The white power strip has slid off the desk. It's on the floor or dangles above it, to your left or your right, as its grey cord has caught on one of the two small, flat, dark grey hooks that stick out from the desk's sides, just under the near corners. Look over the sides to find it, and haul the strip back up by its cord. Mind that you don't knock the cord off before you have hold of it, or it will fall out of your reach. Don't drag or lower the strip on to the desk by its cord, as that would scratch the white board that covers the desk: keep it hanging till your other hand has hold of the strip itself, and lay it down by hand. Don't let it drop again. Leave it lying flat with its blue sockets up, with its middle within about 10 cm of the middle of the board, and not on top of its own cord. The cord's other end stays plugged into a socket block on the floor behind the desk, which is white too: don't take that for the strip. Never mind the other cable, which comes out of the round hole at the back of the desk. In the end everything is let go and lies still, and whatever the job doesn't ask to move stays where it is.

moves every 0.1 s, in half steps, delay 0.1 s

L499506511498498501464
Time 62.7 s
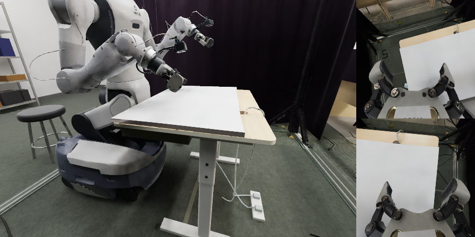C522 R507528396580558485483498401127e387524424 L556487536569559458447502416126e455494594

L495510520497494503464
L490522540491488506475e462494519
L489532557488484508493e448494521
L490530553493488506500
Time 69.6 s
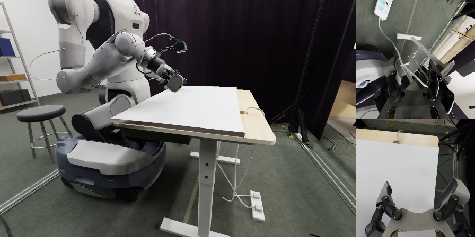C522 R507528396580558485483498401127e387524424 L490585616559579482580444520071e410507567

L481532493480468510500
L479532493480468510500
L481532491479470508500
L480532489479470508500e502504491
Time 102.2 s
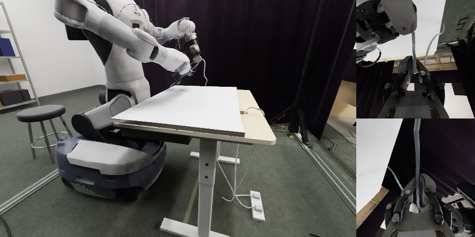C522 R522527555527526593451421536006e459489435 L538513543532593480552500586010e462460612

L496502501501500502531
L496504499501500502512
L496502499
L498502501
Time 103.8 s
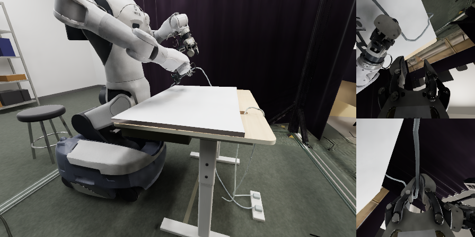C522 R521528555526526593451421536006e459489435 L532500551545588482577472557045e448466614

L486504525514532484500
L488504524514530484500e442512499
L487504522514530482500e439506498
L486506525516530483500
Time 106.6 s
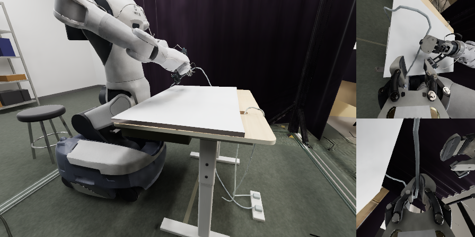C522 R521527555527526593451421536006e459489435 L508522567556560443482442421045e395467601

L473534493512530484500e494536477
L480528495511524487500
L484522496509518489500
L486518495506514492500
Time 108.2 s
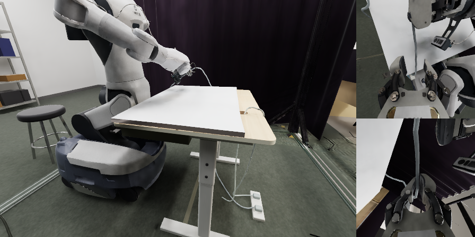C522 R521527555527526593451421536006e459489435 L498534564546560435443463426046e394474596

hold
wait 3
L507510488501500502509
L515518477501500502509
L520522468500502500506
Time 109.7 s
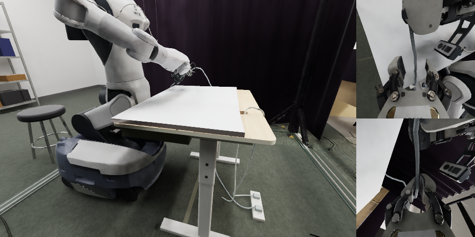C522 R521527555527526593451421536006e459489435 L504542555545561435444463426054e400479598

L508506492e511498509
L508506490e511496509
L502504493501500502460
L499502498501500502460
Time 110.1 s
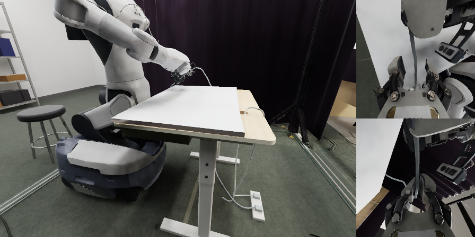C522 R521527555527526593451421536006e459489435 L505543554545561435444463426048e402479599

L499498498500500500460
L499498498499500498477
L499498498499500498492
L499498498498500501494
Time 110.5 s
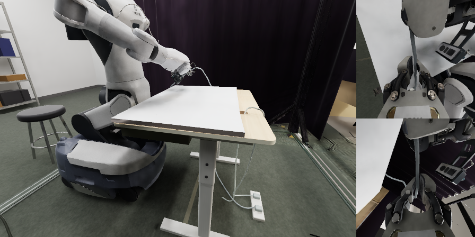C522 R521527555527526593451421536006e459489435 L505543554546561435444463426007e402479599

L499498498500500500494
L500498500500500500494
hold
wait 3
R498500501500500500539
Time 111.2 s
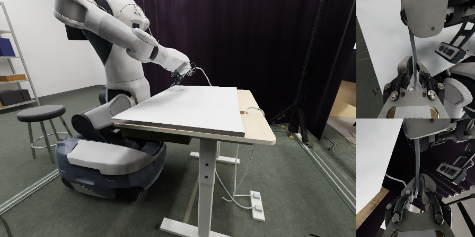C522 R521527555527526593451421536006e459489435 L505543554545561435444463426007e402479599

R498500501500500500539
R498500501500500500530
R495502504500498500511
R497502503
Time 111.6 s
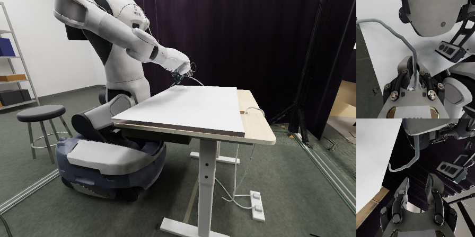C522 R522527555527526593451421536043e459489435 L505543554545561435444463426007e402479599

hold
hold
hold
R495498491 L499496502
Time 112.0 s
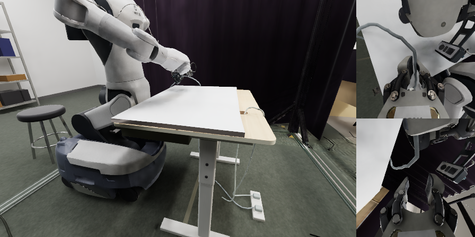C522 R522527555527526593451421536043e459489434 L505543554545561435444463426007e402479599

R492494479501502502500 L495494505
R488488456504502505500 L487490512
R483480438506502507500 L479486516501498498494
R492486457 L487490512
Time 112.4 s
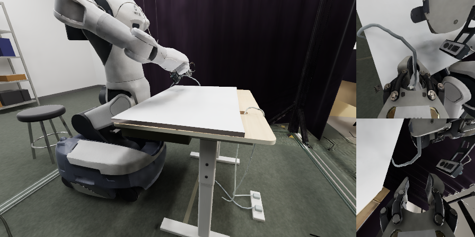C522 R519526549527525593453419535043e458490428 L504542556546561435444463426007e401477599

R493484458506504509500 L482490517
R491478444511508516500 L472486528501498498494e472468497
R497486451508508512500 L478490525
R498484463511508518500 L475492530503494497494
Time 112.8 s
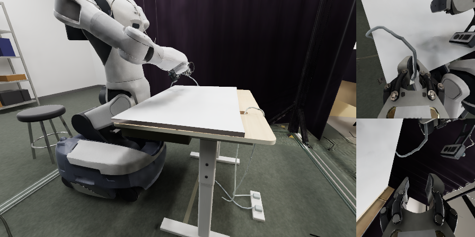C522 R518523539529523593460415533043e456491416 L500539560548561437445465424007e396473598

R502480460518510526500 L471488539503492495494
R510484454519514530500 L467490546503492497494
R511486458519514532500 L467492546503492497494
R509484464521514532500 L470492548503492495494
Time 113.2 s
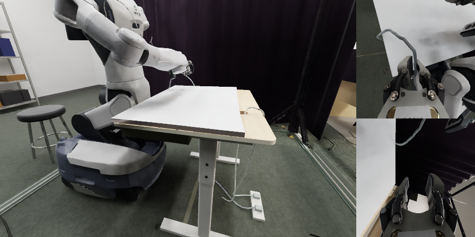C522 R519519530532518593479406525043e452493409 L495537567552560440447467421007e389469595

R511486464521514530500 L470494548503492497494
R511488464519514532500 L472494549505492496494
R511488464519514532500 L474494551505492496494
R509486466521514530500 L483496552503490497494
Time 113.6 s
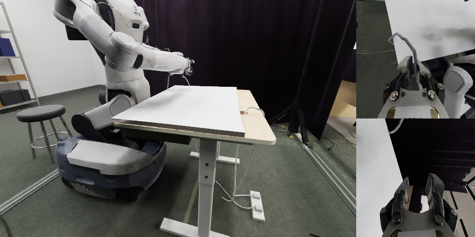C522 R521517523538512592503401512043e447497405 L489535576557560444450471418007e384467590

R509490466521514530500 L488496553503490495494
R509492466519514530500 L493498552505490495494
R508492467519514532500 L500498554505490495494
R506490469519514532500 L508496554505490495494
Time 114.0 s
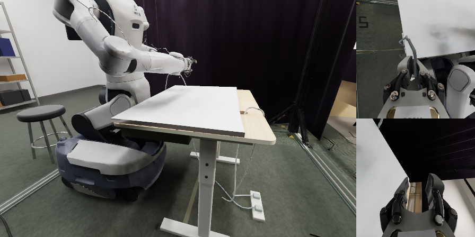C522 R523514516545509589526403496043e442500402 L488534587563559449455475414007e382467588

R507494471519514530500 L513498556505488495494
R507494471521514530500 L517500555504488493494
R507496471521514530500 L521500554504488493494e512500515
R504496470519514530500 L526498551505490495494e514496521
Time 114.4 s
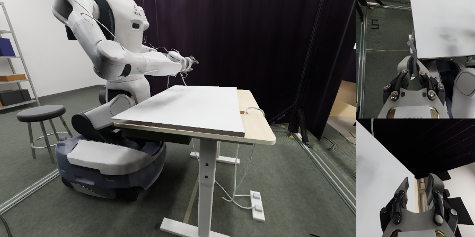C522 R525513511552507585545413480043e437503400 L491533598570557457461480410007e383469588

R504494470519514532500 L527500545505490496494
R505494472521514530540 L536498540506488492494
R505494472521514530540 L544494532506488492494
R503498472519514532540 L552492525504488493494e521506517
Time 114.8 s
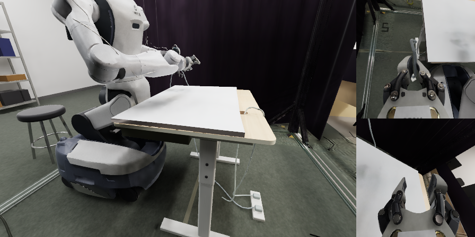C522 R526512505559507581560429463065e431506399 L498533606575555465467485407007e387471591

R503496472519512530540 L557492520504488493494e522506521
R501496473521512530539e471520508 L563494510504488493494
R503498472521514530525e469522508 L567494502506488492494
R501498473521514530510 L572490497506490490494
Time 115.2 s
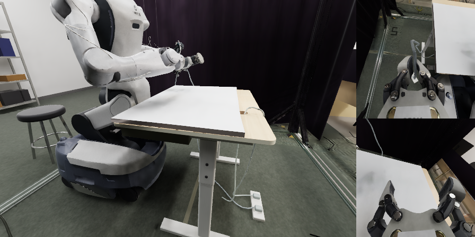C522 R527512499564511576569450448119e427509399 L510531611581552475476490403007e391474594

R501496475519514530500 L575490494504490491494
R503496482511508518500 L548494493503494495494
R502496483513508517500 L547492491503494495494
R502498479517510524500 L556494499505490495494
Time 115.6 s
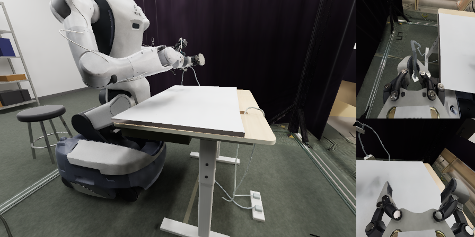C522 R527511495568514572572469438125e423511400 L522530611585549482483494402007e397479595

R502498483511508518500 L548492493502496493494
R502498485510508514500 L540494493503496495494
R500498485510508514500 L537498500503494497494
R500498485508506514500 L536496496503494495494
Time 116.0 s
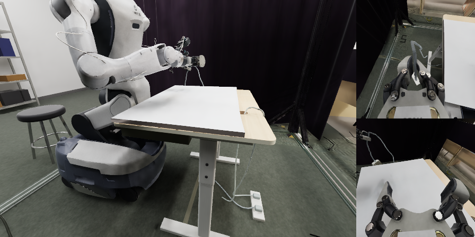C522 R527511492570517569571485432125e421513401 L531528611588546488488497401007e401483595

R501498489507504511500 L526498497
R502498491506504507500 L520500497501498498494
R500502494504504507500 L518498499
R500500494504504507500 L516498500502498499494
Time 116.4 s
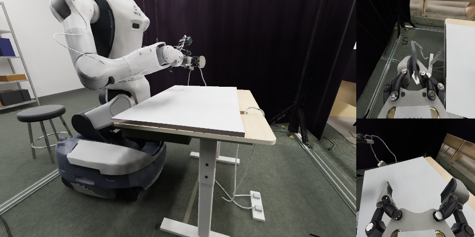C522 R527511490571519568570492429125e420513401 L536528611589544491490498400007e405486596

R500498494504502507500 L515500500502496499494
R501498496505502505500 L512502499
L508500498
R499500498503502503500 L508500500501498498494
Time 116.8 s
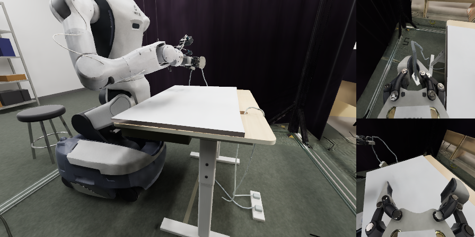C522 R528511489571520567569497428125e420513401 L539527611590544493492499400007e407487596

R501500496504502505500 L511500501
L508502498
hold
hold
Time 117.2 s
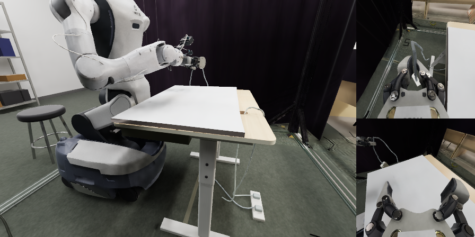C522 R528511488572520567568499427125e419513401 L541527611590542494493499400007e408488596

hold
hold
hold
hold
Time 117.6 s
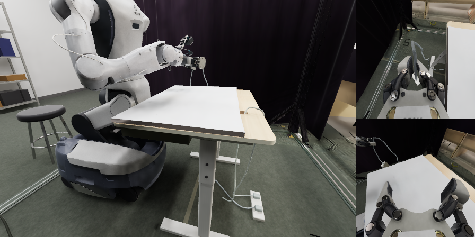C522 R528511488572520567568500427125e419513401 L541527611590543494493500400007e408488596

hold
hold
hold
hold
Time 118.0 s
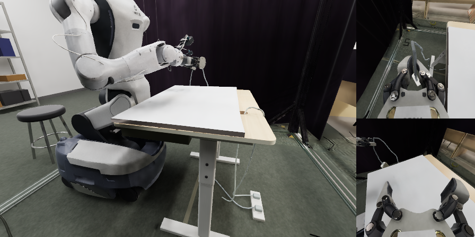C522 R528511488572521567568500427125e419514401 L541527611590543494493500400007e408488596

hold
hold
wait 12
L504494499496498501494
L510488497492498502494
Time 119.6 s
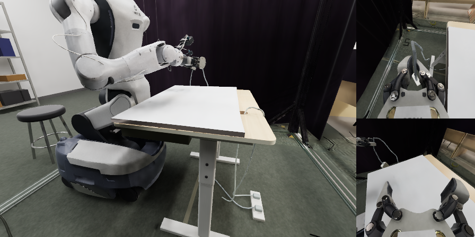C522 R528511488572520567568500427125e419514401 L541527611590543494494499400007e408488596

R502498499 L522470490485496504494
R504498501500502500500 L531458485479492506495
R504498501 L540444481472490505494
R504500501500502500500 L546440477469490507494
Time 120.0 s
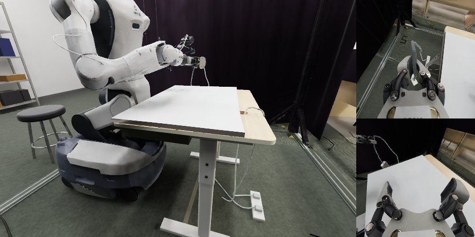C522 R528511488572520566568500426125e420514401 L545523609588547492499485401007e412488597

R506502498498504501500 L548434479469490507494
R506502500 L548436479469490508494
R506500500 L548436479467490509494
R506500500500502500500 L548436479467490507494
